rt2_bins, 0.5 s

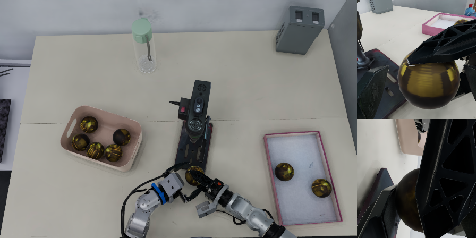R 284 12 90, 57 81 -12, 8 10 99, 56. L 284 9 96, 55 -81 -18, -83 -56 0, 80. Camera 55 58 1079, 39 0 -92, 3 -100 1

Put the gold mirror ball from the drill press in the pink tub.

0 129 128 128 128 128 128 112 128 129 128 128 128 128 2
